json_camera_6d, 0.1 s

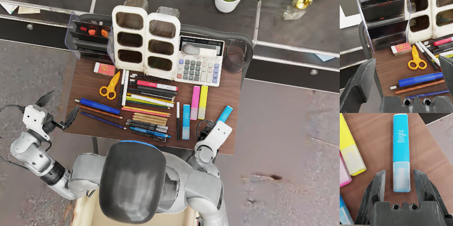R 153 58 1001, 37 -50 78, 83 56 -3, 39. L -309 -35 859, 47 -78 42, 87 48 -10, 84. Camera 1014, 1 -17 -99
{"right": {"position": [0.153, 0.058, 1.001], "rotation": [0.425, -0.656, -0.624, 0.826, 0.562, -0.028], "gripper": 0.039}, "left": {"position": [-0.309, -0.035, 0.859], "rotation": [0.121, -0.411, -0.904, 0.873, 0.477, -0.100], "gripper": 0.084}}

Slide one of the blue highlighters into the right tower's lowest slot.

{"right": {"position": [0.153, 0.062, 1.011], "rotation": [0.426, -0.664, -0.615, 0.825, 0.563, -0.037], "gripper": 0.038}, "left": {"position": [-0.309, -0.035, 0.859], "rotation": [0.121, -0.411, -0.904, 0.873, 0.478, -0.100], "gripper": 0.084}}
